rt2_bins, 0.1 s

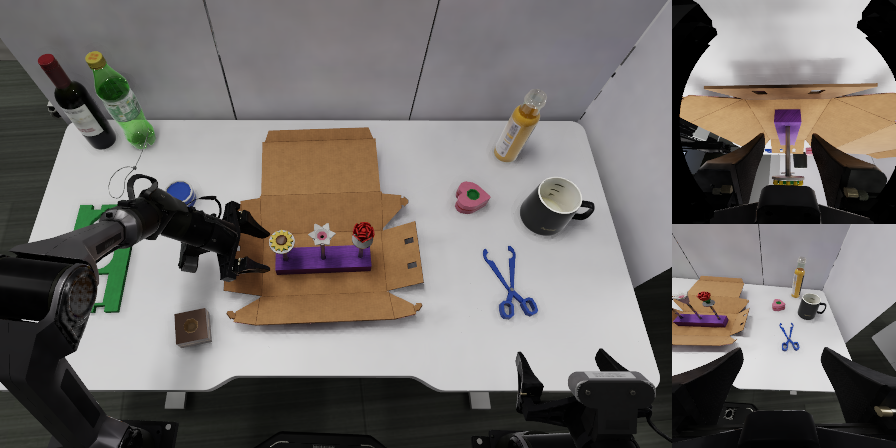R 115 -315 220, 86 1 -51, 4 -100 5, 99. L 333 130 70, 5 -66 -75, 100 6 1, 62. Camera -7 -13 853, 45 1 -89, 2 -100 0

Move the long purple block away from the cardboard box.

0 128 128 128 128 128 128 0 128 128 128 128 128 128 96
